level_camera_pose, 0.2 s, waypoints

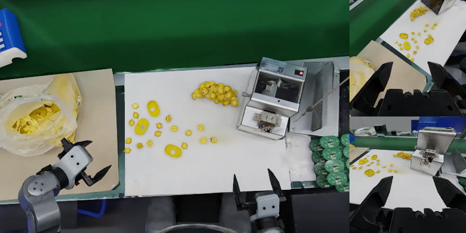R 150 752 -5, -15 33 93, 99 1 16, 82. L -236 703 47, 50 72 48, 64 6 -76, 75. Camera 851, -6 98 20, 100 6 0
R537688249485533593599501516082 L441676262550572548564506424075

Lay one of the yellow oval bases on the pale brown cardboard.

L444683267550582528539508408069
